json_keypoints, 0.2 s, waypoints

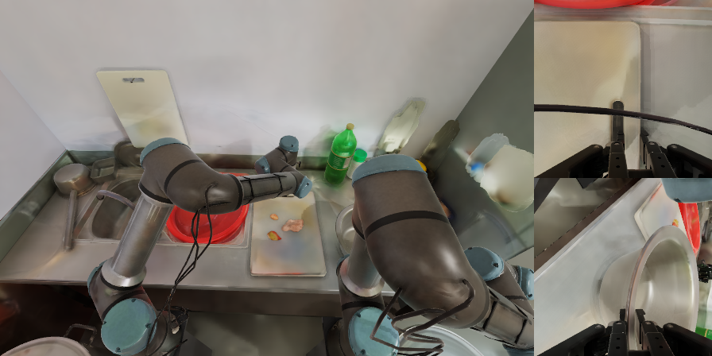R 257 -500 115, 50 51 -70, 50 49 72, 15. L 601 -106 16, 0 0 -100, 100 3 0, 21. Camera -111 -42 928, 66 2 -75, 3 -100 1
{"right": {"points": [196.4, -561.4, 198.5, 248.4, -508.9, 102.3, 265.6, -491.9, 127.1]}, "left": {"points": [600.8, -105.8, 136.1, 621.3, -105.7, 16.1, 580.2, -106.9, 16.1]}}

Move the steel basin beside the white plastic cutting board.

{"right": {"points": [195.8, -561.9, 210.1, 251.3, -506.0, 119.1, 261.3, -496.1, 133.5]}, "left": {"points": [600.3, -105.3, 135.5, 610.9, -105.2, 15.5, 590.9, -106.0, 15.4]}}
